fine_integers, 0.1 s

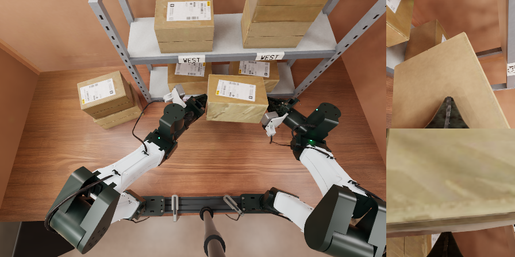R 353 -230 211, 76 63 -13, 27 -13 95, 0. L 363 -15 220, 77 -60 -22, -6 -41 91, 0. Camera 50 10 786, 33 3 -94, -2 -100 -4
35334,-22958,21116,11468,17650,17675,0,36319,-1495,21958,18141,5059,8986,0

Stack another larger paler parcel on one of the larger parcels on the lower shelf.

35146,-22840,21630,11301,17695,18042,0,35938,-2009,21977,18042,4863,8588,0
